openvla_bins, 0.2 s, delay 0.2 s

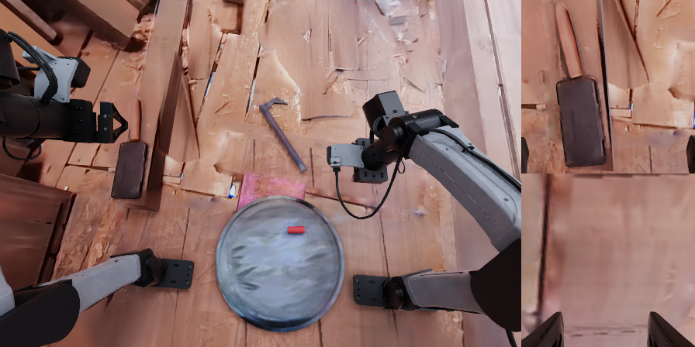R 249 -9 648, -8 27 96, 5 -96 28, 53. L -314 -97 473, 7 -14 99, 100 8 -6, 98. Camera 714, -3 -33 -94

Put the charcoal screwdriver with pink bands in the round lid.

140 118 131 129 129 128 149 128 128 128 128 128 128 255
